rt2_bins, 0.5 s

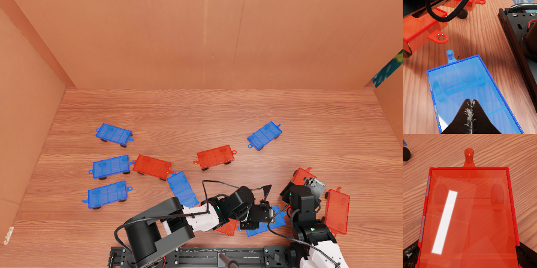R 228 -297 75, 68 -35 -64, -54 -84 -11, 71. L 125 -157 67, -9 -84 -54, -99 10 0, 0. Camera 17 54 890, 48 2 -88, 1 -100 -2

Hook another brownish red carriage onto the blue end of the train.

0 127 133 118 127 139 134 103 130 129 125 128 128 128 255
